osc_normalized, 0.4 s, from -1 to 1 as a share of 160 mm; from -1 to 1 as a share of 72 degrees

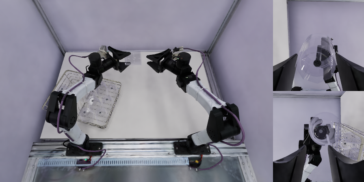R 392 -66 323, 70 71 -10, -4 -10 -99, 44. L 427 51 295, 64 -77 -4, 2 -4 100, 73. Camera -177 5 960, 51 0 -86, -1 -100 -1

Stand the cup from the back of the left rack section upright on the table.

[-0.003, 0.004, -0.003, -0.005, -0.004, -0.004, 0.03, -0.001, 0.000, 0.000, -0.002, -0.001, 0.004, 0.28]
